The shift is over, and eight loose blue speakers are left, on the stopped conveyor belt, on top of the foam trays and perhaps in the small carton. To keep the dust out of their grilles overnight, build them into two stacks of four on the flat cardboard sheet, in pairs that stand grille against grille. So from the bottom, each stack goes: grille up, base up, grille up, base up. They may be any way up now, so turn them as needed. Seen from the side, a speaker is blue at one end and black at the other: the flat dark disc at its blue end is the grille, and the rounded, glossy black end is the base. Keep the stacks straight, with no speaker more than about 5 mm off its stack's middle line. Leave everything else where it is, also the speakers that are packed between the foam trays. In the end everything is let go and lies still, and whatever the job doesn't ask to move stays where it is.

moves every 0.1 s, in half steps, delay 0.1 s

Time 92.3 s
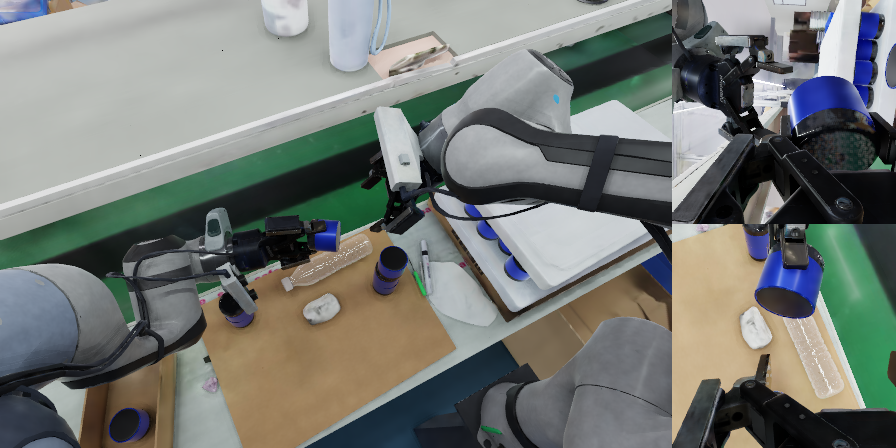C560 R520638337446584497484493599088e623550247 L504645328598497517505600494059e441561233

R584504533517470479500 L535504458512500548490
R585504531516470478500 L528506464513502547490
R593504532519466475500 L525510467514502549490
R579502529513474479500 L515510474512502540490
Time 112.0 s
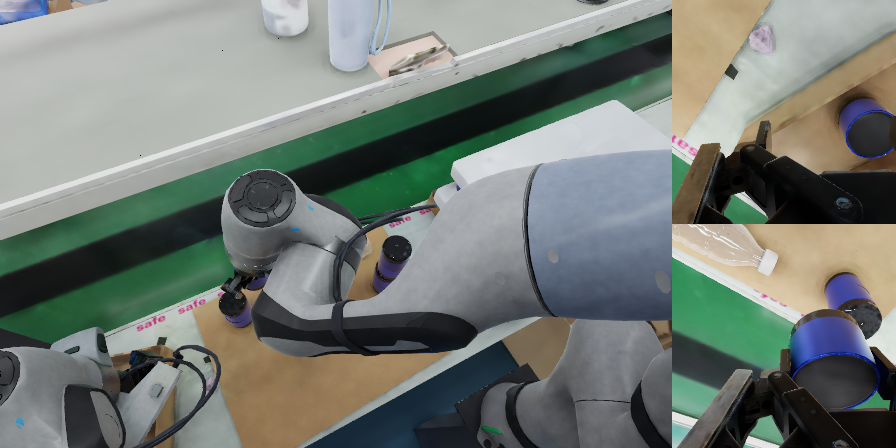C560 R463660315476596516449501414060e577548262 L417681261500600504464503407088e471546181

R432518481501480503490 L442530478496480498500
R444528490501484503490 L449532483494484498500
R455532499501486503490 L457532489496486498500
R464534503502488501490 L461532495496488498500
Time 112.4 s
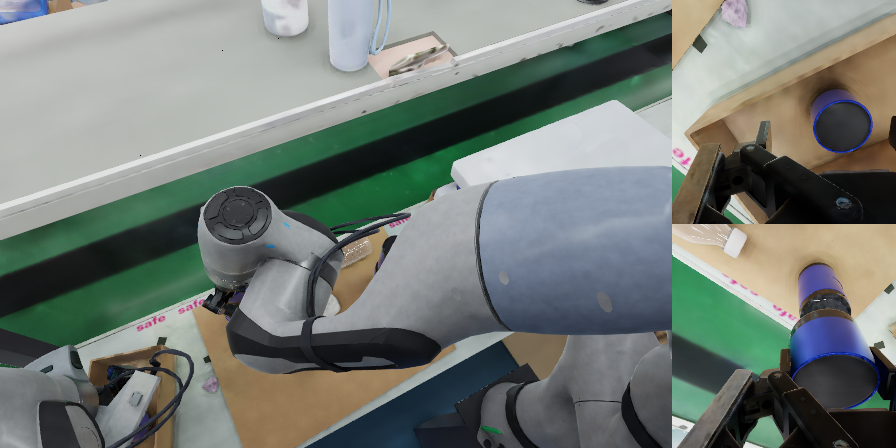C560 R455663309473595513457500410060e571550262 L410685256500600502475502403088e468546184

R470530505502490501490 L464530498496490498500
R472526506502490501490 L468526500496492498500
R475520507501490503490 L471522503498494499500
R477518508501492503490 L472518506498494499500
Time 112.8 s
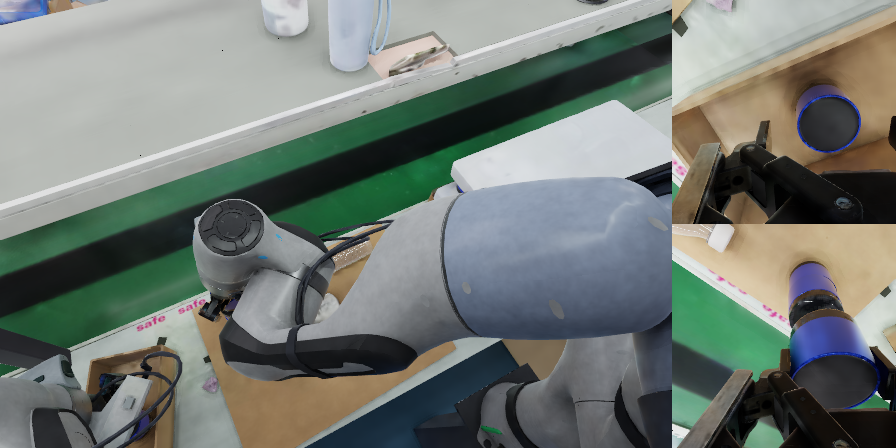C560 R452667307472595512460500408060e566552262 L406688253500600501481501402088e465545188

R479516509501492503490 L472518506
R479516509502492501490 L472518506498494499500
R479514509502494501490 L474516506
R482510512 L477514508
